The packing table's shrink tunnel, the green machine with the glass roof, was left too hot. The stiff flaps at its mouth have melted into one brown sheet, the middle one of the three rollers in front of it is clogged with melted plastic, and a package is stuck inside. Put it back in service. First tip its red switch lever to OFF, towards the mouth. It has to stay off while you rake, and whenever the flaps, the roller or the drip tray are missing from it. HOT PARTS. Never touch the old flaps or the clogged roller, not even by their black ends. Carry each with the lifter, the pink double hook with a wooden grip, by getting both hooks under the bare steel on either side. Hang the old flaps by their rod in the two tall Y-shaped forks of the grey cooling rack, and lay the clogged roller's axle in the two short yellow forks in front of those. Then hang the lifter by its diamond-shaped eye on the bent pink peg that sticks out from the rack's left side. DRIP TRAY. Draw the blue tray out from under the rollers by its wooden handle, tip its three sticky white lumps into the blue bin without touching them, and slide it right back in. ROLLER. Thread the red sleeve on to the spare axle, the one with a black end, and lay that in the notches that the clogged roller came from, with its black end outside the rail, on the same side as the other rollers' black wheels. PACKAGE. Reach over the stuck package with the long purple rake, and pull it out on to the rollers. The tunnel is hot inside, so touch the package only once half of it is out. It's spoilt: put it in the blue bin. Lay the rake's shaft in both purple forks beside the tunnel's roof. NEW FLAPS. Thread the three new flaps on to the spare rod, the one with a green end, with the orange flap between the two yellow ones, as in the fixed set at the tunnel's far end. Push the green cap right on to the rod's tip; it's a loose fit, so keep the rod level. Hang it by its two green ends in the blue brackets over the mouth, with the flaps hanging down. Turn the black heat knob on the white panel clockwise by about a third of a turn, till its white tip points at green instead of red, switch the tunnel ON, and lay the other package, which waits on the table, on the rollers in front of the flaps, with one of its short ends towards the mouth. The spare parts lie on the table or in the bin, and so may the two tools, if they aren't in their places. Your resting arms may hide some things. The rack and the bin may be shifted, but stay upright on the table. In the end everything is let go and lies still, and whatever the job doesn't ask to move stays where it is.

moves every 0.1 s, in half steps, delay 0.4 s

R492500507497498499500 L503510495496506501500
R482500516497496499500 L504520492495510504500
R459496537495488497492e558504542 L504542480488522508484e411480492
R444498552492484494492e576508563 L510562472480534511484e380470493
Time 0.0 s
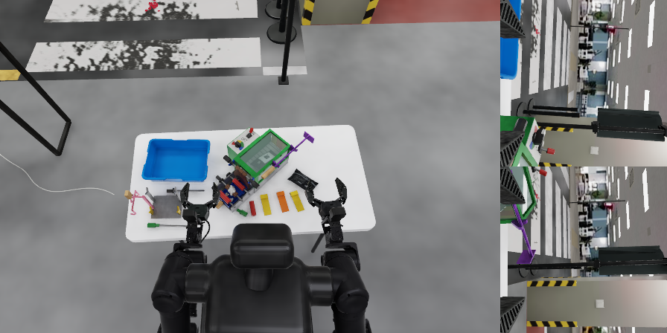C562 R573776386490499599599503510108e578774234 L446787389502496600600496498108e439782240

R419496573489476491484 L514588460473546515470
R405496588487472492487 L516600453470552516477
R401490596489472491481 L510606453468554519469
R401490596488472489487 L510602453468554519478
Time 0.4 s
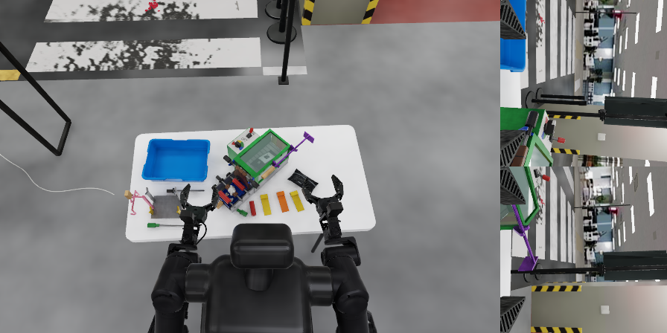C562 R570777389487502599599503513107e582775237 L447790387510500599599497490106e432780239

R397490597486470490482 L506588462474546517474
R400486598487472492487 L506572468479538513483
R400486600487472492481 L506552479484526509485
R400488598487472492486 L503532489489516506492
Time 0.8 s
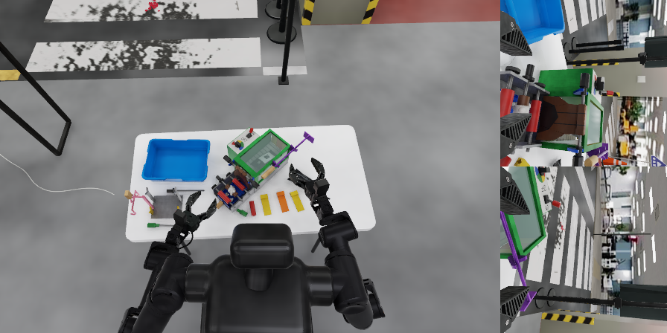C562 R550779407468516593594499533087e590779262 L452812377548526584586502449069e409773243

R402488598487472492482 L503514495496508501495
R401488596487472492487 L501506497
R416488585489478491485
R431490571491482492491
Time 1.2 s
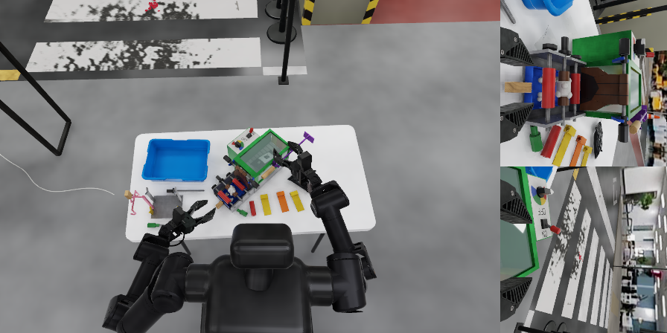C562 R530779425451529582586498552067e588777292 L453825371564541565571501430047e400769250

R452494547494488496492
R470494531495492497500e490458546
R485498513e502474525
R501498508
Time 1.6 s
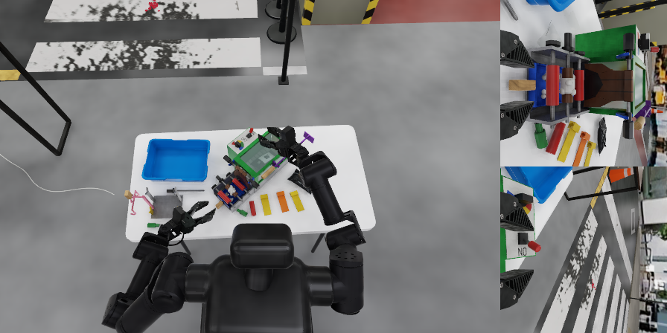C562 R512779442439539569575500566049e581767317 L453826370565542564570500428044e399769252

hold
hold
hold
hold
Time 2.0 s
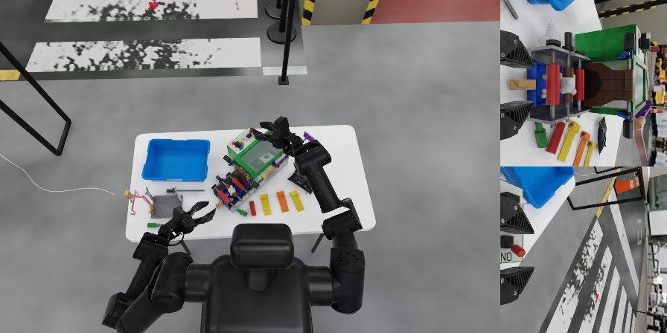C562 R506778447436542565571501570043e578760325 L454826370565542563570500428044e399769252

R496508506
R490518509
R475540519
R465554526
R460560526
R464556525e464476525
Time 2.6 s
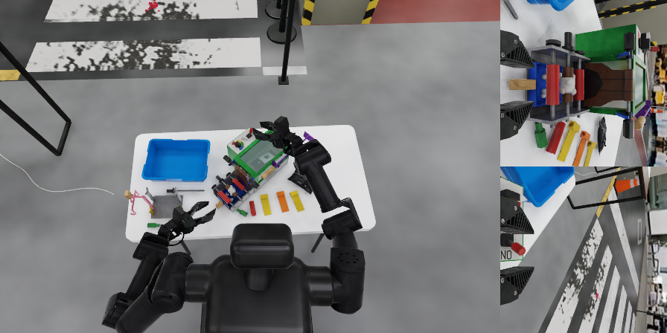C562 R506779448437542565572500570043e577759326 L454826370565542563570500428044e399769252

R466534505e484486514
R472516486
R466500473
R467502469
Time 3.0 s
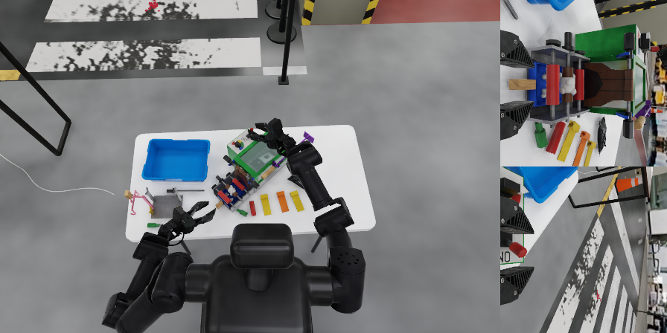C562 R501788453437542565572500570043e571758328 L454826370565542563570500428044e399769252

R466506467
R472510471e511504496
R481508481e511498501
R488506489
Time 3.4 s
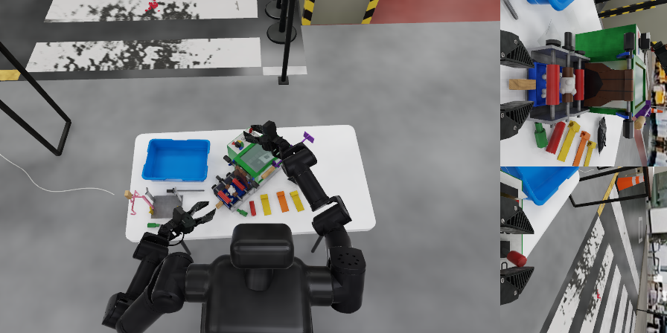C562 R495791452437542566572500569043e569757329 L454826370565542563570500428044e399769252

R494502496
R494502496
R494502496
R494502496
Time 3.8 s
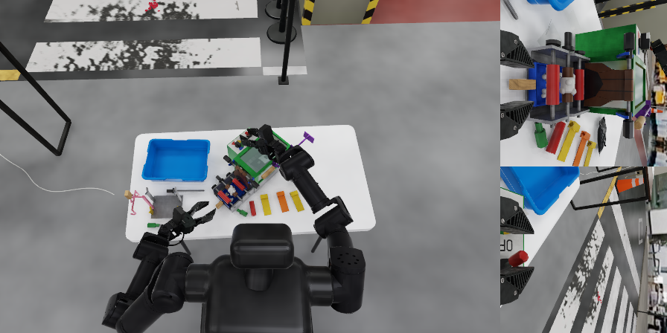C562 R491792448437542565572500569043e571759328 L454826370565542563570500428044e399769252

R494502496
R495500497
R497500497
R497500497
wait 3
R503488495 L504508505
R505476490 L509518510
R513448481 L518538517
R518426477 L527554525
R525434487e542488501 L531552530
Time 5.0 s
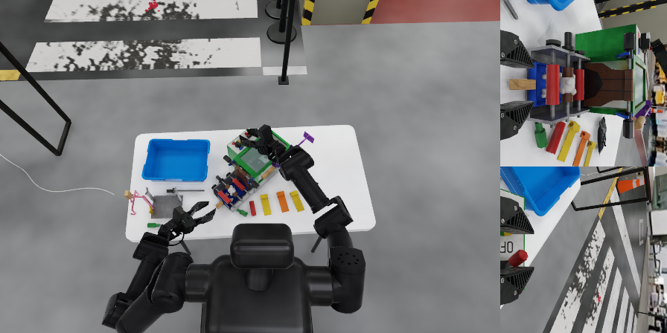C562 R491792448437543565572500570043e571759328 L454826370565542563570500428044e399770252

R526456496e533486504 L532540532
R517480501 L526524527
R510488505 L520516521
R508496506 L508508512501500502462
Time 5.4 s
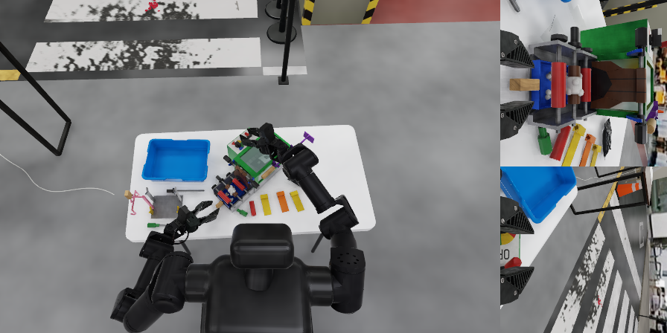C562 R492783443435542564571502571043e576759327 L458834374565542563570500428044e403774257

R508496506 L502502506501500502462
R506496504 L498500501500500500471
R506496504 L498500501500500500490
R505498503 L498500501500500500489
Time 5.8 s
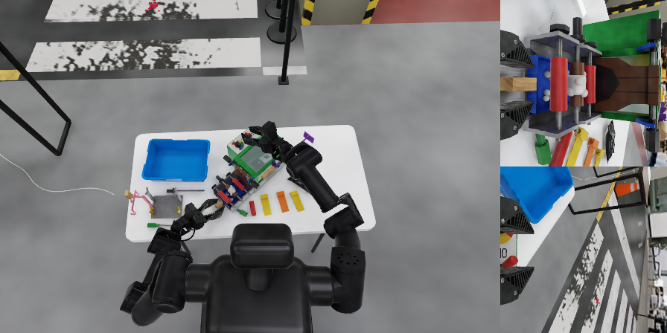C562 R494779442436542564571501571043e579757327 L462839378565542563570500428044e408778262

L498500501500498500489
Re508492504
Re506492504
hold
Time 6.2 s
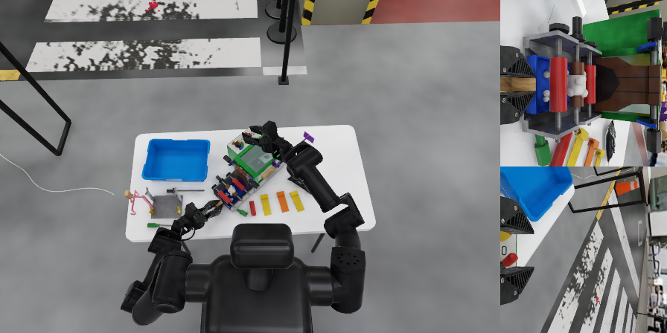C562 R495779443436542564571501570043e580757327 L463839379565542563569500428018e408779263

hold
hold
hold
hold
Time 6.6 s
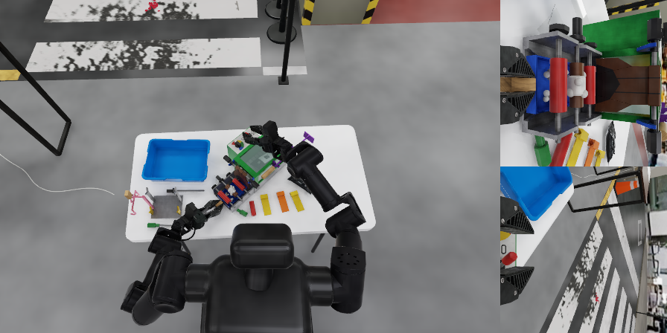C562 R495779443436542565571500570043e581756327 L463839379565542563570500428018e408778263

hold
hold
hold
hold
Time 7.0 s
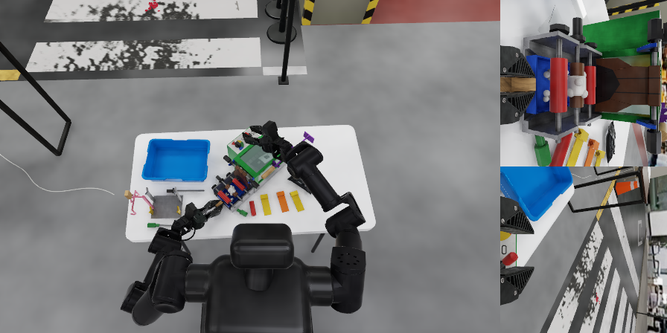C562 R495779443436542564571501570043e581756327 L463839379565542564570500429018e408778262

L491498490
L481498481
L463498464
L450498451
L438498439
L431498432
L428500429
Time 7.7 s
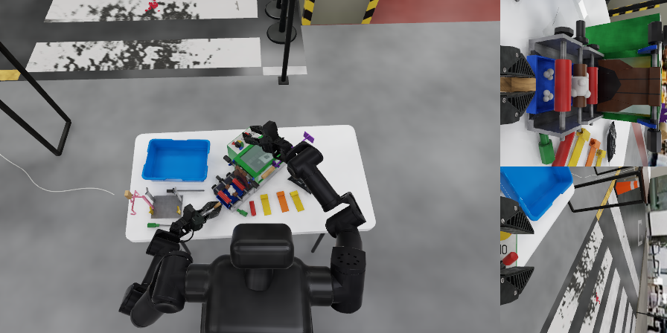C562 R495779443436542565571501570043e581756327 L461839377564542564570500429018e407778261

L428502429
L432498434
L435496437
L455462460
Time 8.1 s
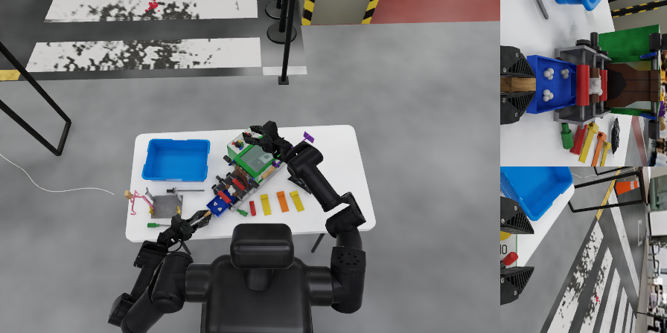C562 R495779443436542565571501570043e581756327 L448839364565542564570500429018e402772252

L472432478498498501490
L485404520503484501490
L491400543503470501490
L499396561502462499490
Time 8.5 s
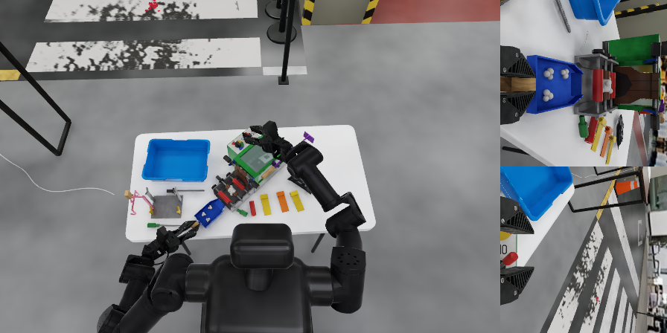C562 R495779443436542565571501570043e581756327 L435838352564542564570500429018e398765244

L498400570502460499490
L497414587504460499490
L495430601504456499490
L495452613504458499490
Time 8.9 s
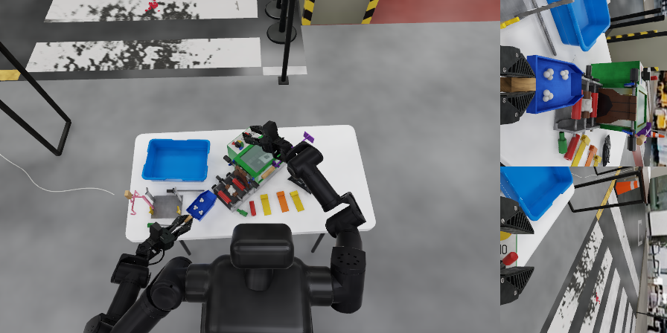C562 R495779443436542565571501570043e581756327 L430823355555543571579500439018e394756236

L501468618504460499490
L497482623504460499490
L501486624506462498490
L497504623506460498490
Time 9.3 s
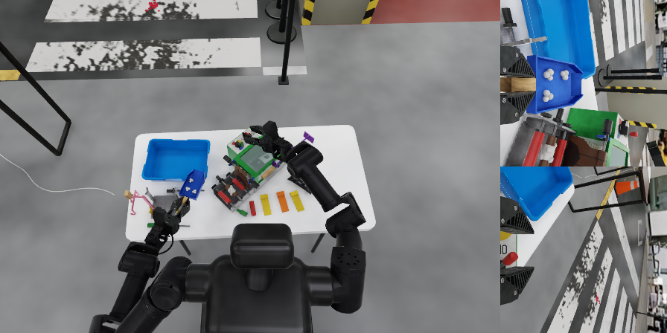C562 R495779443436542565571501570043e581756327 L426808375525544586596500472018e397759237

L496516621504460499490
L505522604506460485490
L511516591510460472490
L522504554517464450490
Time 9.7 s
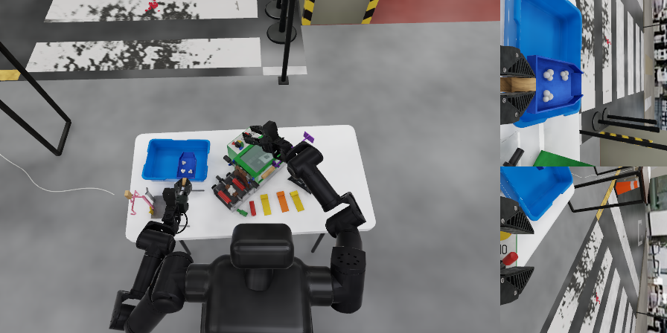C562 R495779443436542565571501570043e581756327 L423807398497543590600501503018e406775255

L526486527525466437490
L522484510526466432490e576514500
L521484508525468430490e563506505
L520482510525470430490
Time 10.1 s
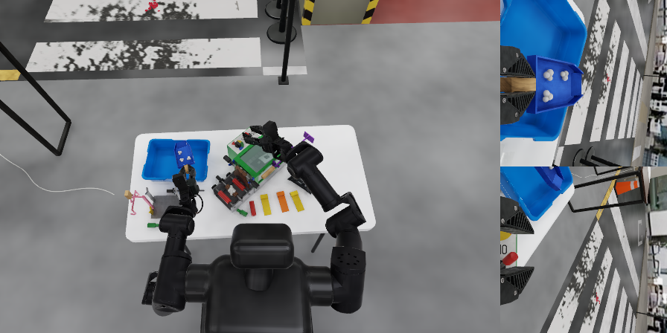C562 R495779443436542565571501570043e581756327 L423812416477542588594485532018e425786272

L523482511527472430490
L512478511529472429490e514500516
L513480513528474432490e499500522
L513480513526476432490
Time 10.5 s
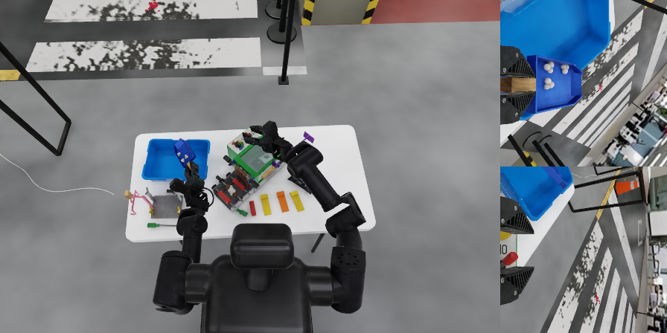C562 R495779443436542565571501570043e581756327 L428810418475538589564438545018e441789273

L508476510528476432490
L497476505530474431490e499498517
L491474505530476431490e492500515
L484476503528478432490
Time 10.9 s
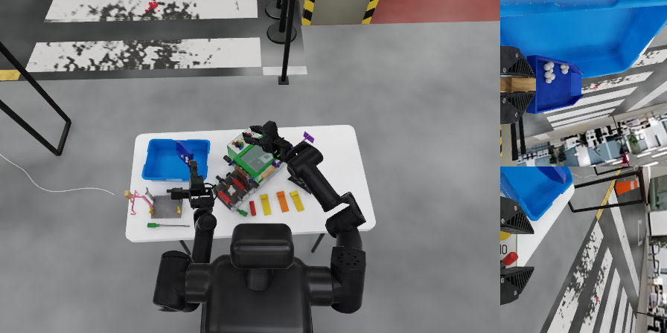C562 R495779443436542565571501570043e581756327 L430808419475534591513408538018e447789276

L477476499528476432490
L464482493529476429490e489500493
L458488489529478429490e482502485
L453492486524480439490
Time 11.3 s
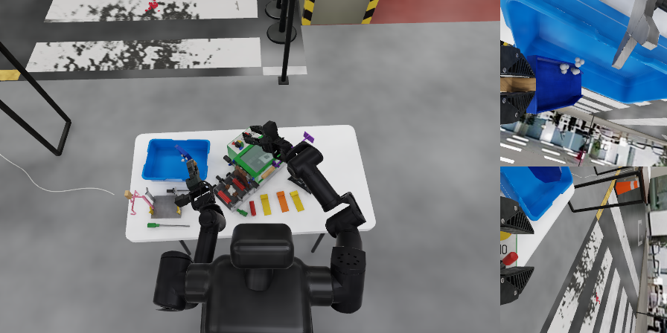C562 R495779443436542565571501570043e581756327 L429807420475531592464409521018e448789278

L458492487522482446490
L470492491515486463490e485500488
L475494494510490480490e480500492
L489492497506496492490
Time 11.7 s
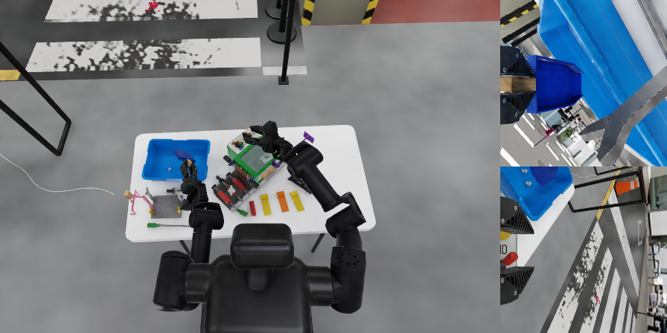C562 R495779443436542565571501570043e581756327 L424805418476526594418444494018e447789276

L494494500
L496494501
L499494503
L499494503
